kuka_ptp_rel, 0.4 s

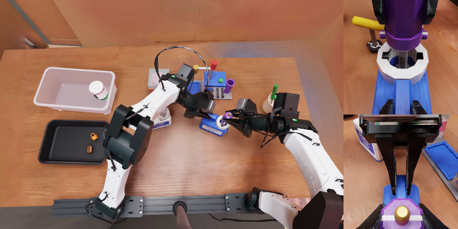R joints -10 79 45 -32 -58 -62, 295 -164 158, 38 79 -49, 90 -43 -1, 27. L joints -31 131 100 -50 59 79, 321 -110 106, -36 -78 -51, -90 43 0, 14. Camera 68 36 801, 35 0 -94, -3 -100 -1

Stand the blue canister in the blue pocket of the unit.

R: PTP_REL {A1 -0.04, A2 0.89, A3 -1.86, A4 2.71, A5 -0.02, A6 -0.06}
R: GRIP(0.0)
L: GRIP(0.4)
